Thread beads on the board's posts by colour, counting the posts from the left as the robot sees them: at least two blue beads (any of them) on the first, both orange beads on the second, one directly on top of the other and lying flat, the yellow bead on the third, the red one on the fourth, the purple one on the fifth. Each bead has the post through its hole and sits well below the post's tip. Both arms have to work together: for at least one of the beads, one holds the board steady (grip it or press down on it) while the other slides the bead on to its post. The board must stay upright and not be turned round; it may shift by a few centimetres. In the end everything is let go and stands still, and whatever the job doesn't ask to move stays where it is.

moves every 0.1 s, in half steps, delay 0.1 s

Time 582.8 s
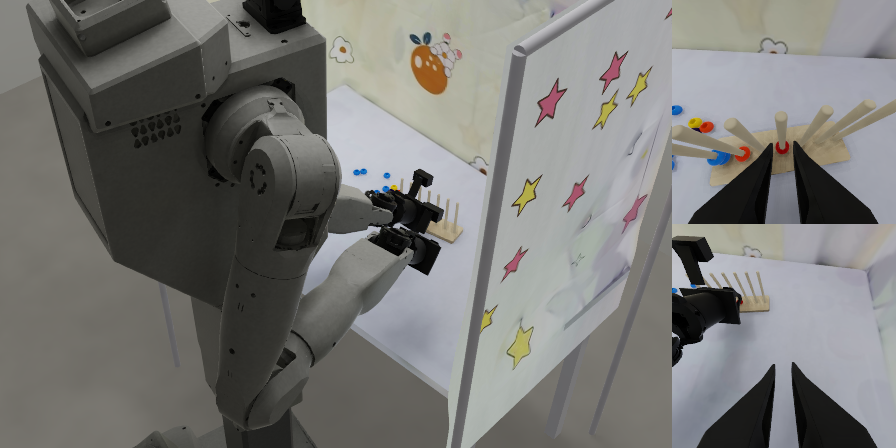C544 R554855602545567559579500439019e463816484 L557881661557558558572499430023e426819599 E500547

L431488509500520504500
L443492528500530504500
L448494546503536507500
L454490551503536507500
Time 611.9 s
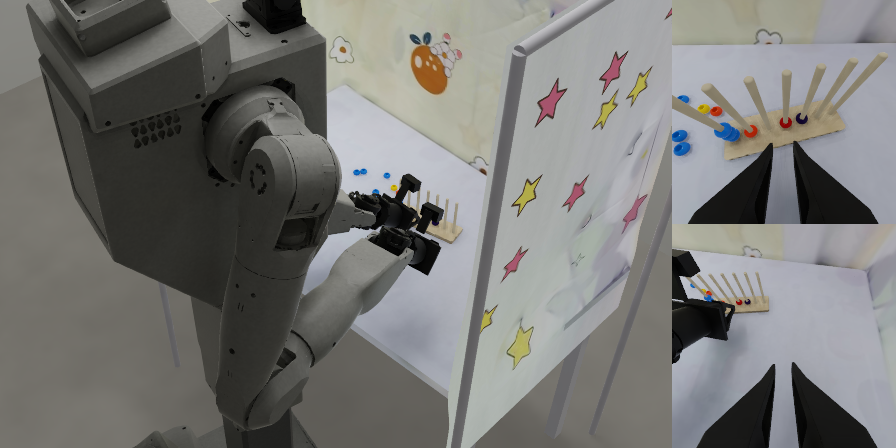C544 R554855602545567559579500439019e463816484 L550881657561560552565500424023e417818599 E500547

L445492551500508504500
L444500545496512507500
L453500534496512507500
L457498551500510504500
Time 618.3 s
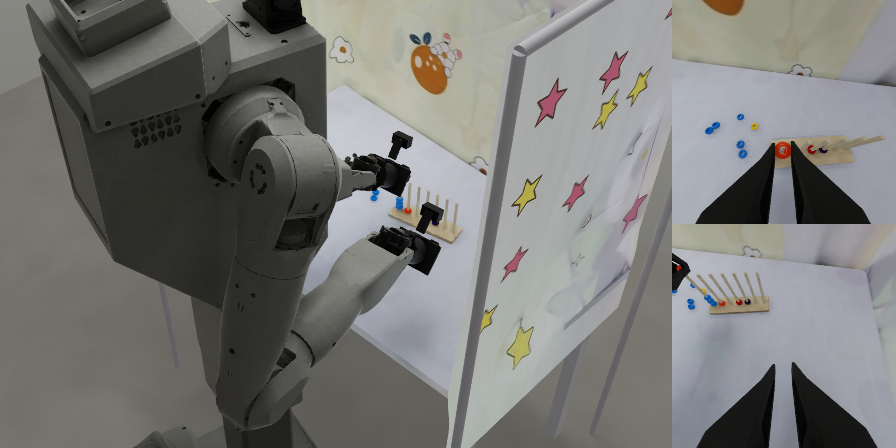C544 R554855602545567559579500439019e463816484 L545859670549559564579500439018e417819596 E500547

hold
L504502500
L511506502
L513508501
L516506501
L516506501
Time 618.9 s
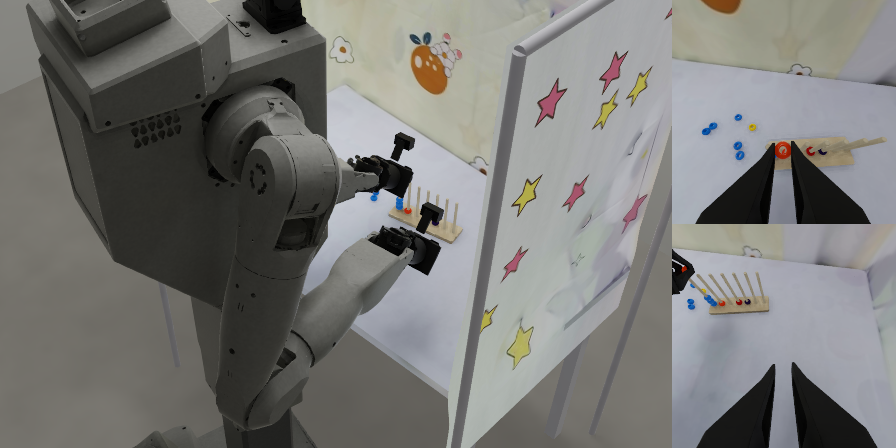C544 R554855602545567559579500439019e463816484 L546860670549559564579500439018e418819596 E500547

L512506500
L507502500
hold
hold
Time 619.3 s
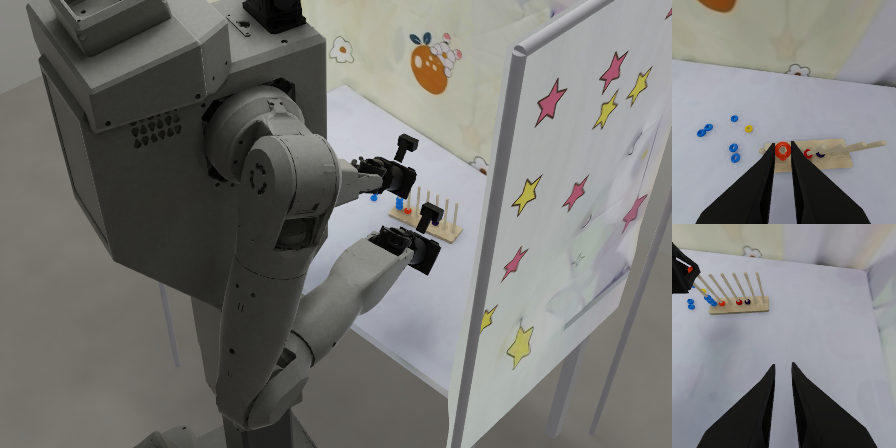C544 R554855602545567559579500439019e463816484 L548861670549559564579500439018e420819596 E500547

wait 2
L502506501
L502510501
L500526500
L500538500
L498550499
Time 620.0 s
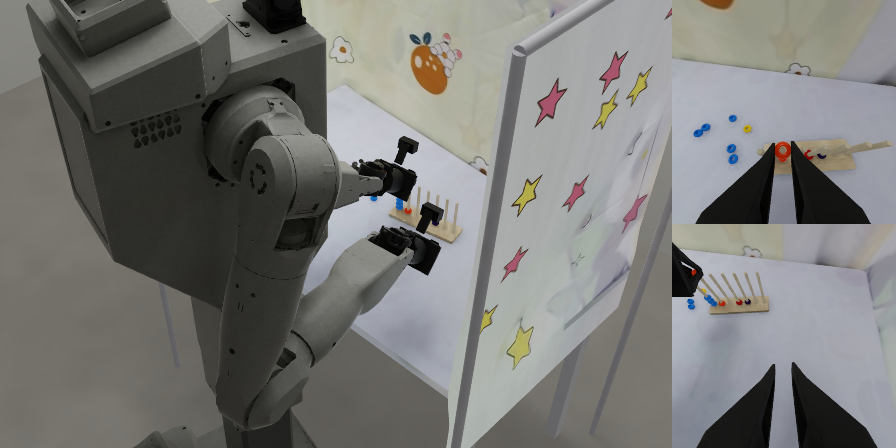C544 R554855602545567559579500439019e463816484 L548864670549559564579500439018e421819596 E500547

L498550499
L500544500
L500528500
L500522500
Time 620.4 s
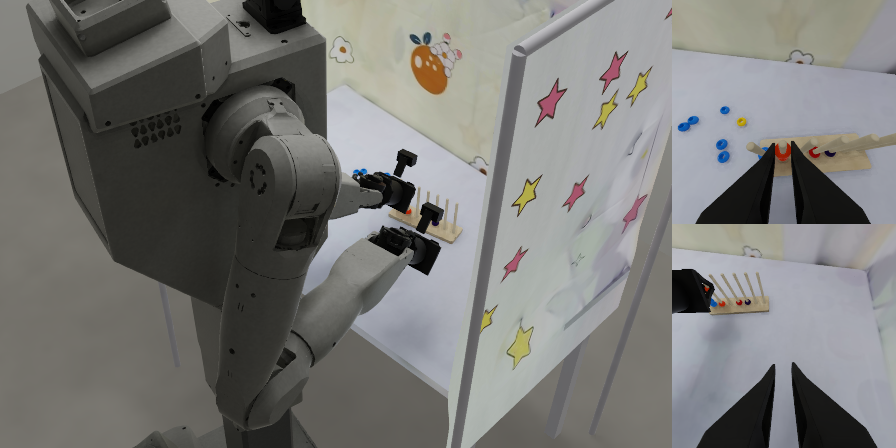C544 R554855602545567559579500439019e463816484 L548873670549559564579500439018e422819597 E500547

L502518501
L500520500
L501516498
L501516498
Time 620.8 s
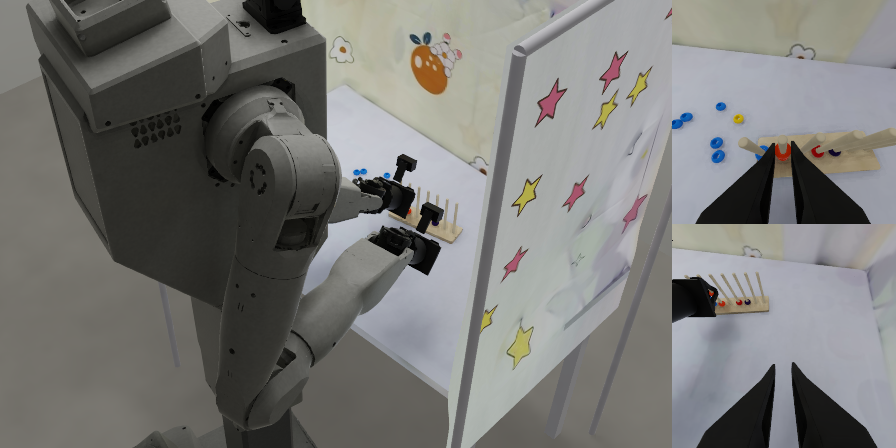C544 R554855602545567559579500439019e463816484 L548877670549559564579500439018e423819597 E500547

L501514498
L496508502500500500506
L494502506500500500506
L494500506500500500505
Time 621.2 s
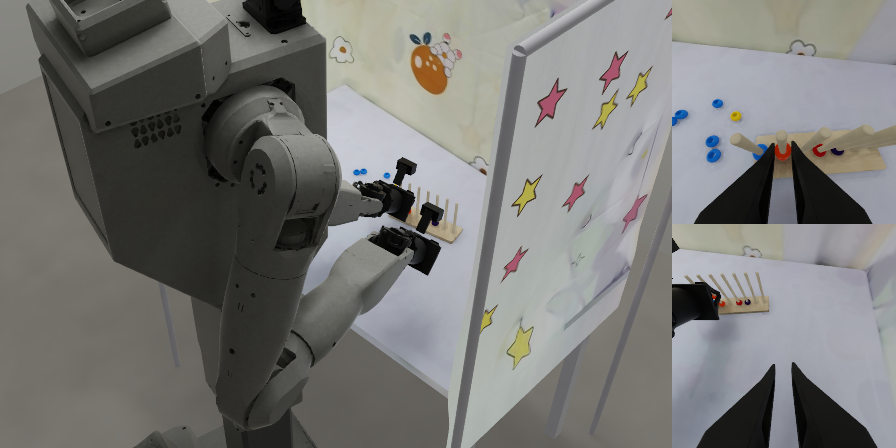C544 R554855602545567559579500439019e463816484 L548879670549559564579500439020e423819597 E500547

L493500503
L494500501
L496502502
L495502504
L496500502
L496500502
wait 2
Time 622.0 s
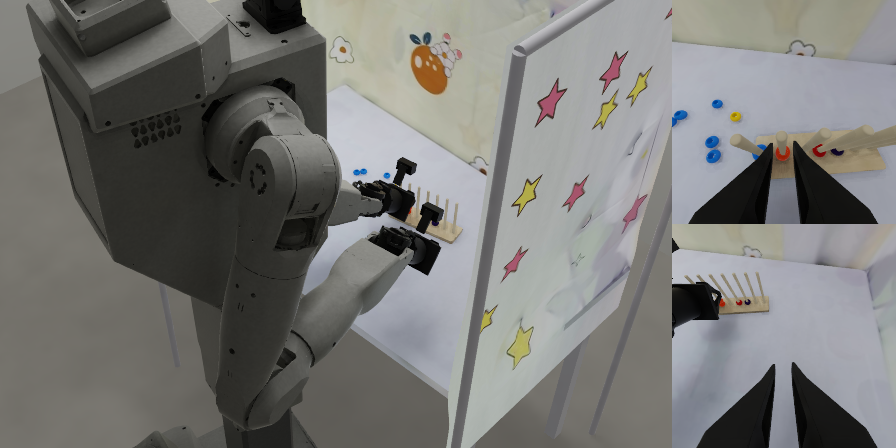C544 R554855602545567559579500439019e463816484 L548879670550559564579500439023e423819597 E500547

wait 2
L486492484
L473484467
L449484480499504502500
L427494504498506503500
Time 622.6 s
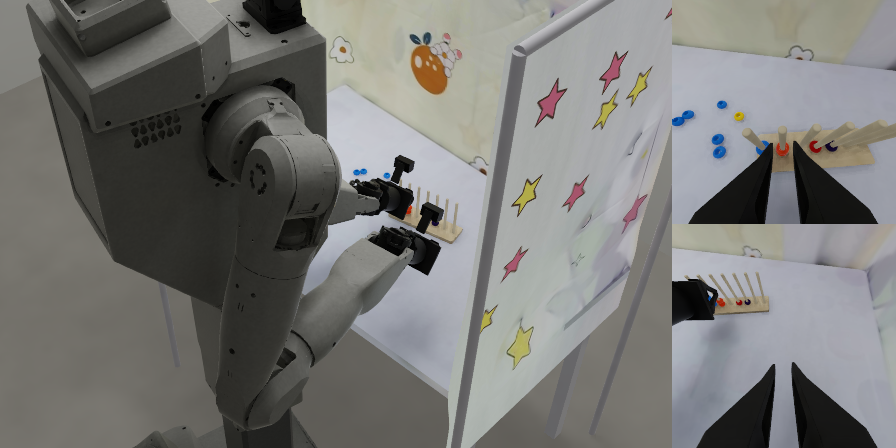C544 R554855602545567559579500439019e463816484 L545875666551559563578499438023e418819596 E500547

L441498515500506504500
L450500539499508506500
L461504548497514505500
L469498549498514503500
